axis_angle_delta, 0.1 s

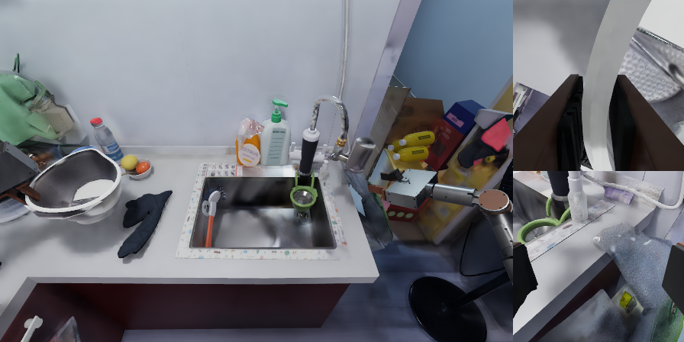R 710 -406 300, 66 57 -48, 66 -75 1, 72. L 557 595 411, 12 -17 -98, 55 -81 21, 13. Base. Camera 151 -2 905, 71 1 -70, 0 -100 -1

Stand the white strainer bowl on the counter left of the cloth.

right position: 1.8 2.7 -0.6; rotation: 0.53 -0.75 0.39 3.8
left position: -0.7 4.5 -1.2; rotation: -0.20 0.72 -0.66 0.1; gripper: 0.0
base: 0.0 0.0 0.0
